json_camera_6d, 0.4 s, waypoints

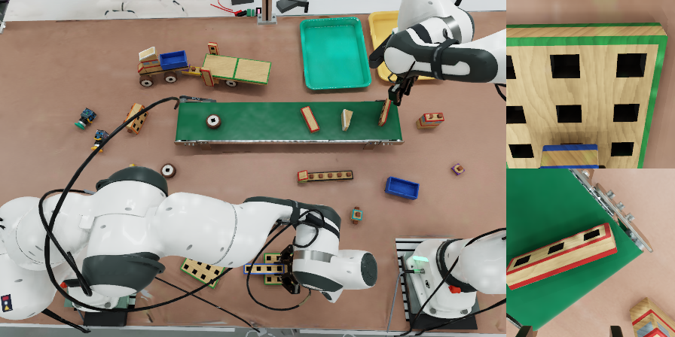R 468 -224 946, 26 49 83, 68 -70 20, 48. L 78 310 929, -48 28 83, 0 95 -31, 31. Camera 1024, -4 -31 -95
{"right": {"position": [0.468, -0.224, 0.946], "rotation": [-0.681, -0.517, 0.519, 0.684, -0.701, 0.199], "gripper": 0.048}, "left": {"position": [0.078, 0.310, 0.929], "rotation": [0.879, 0.147, 0.454, 0.004, 0.949, -0.314], "gripper": 0.031}}

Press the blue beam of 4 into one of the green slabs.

{"right": {"position": [0.468, -0.224, 0.946], "rotation": [-0.681, -0.516, 0.520, 0.684, -0.701, 0.200], "gripper": 0.048}, "left": {"position": [0.081, 0.316, 0.942], "rotation": [0.883, 0.155, 0.443, -0.013, 0.951, -0.308], "gripper": 0.000}}
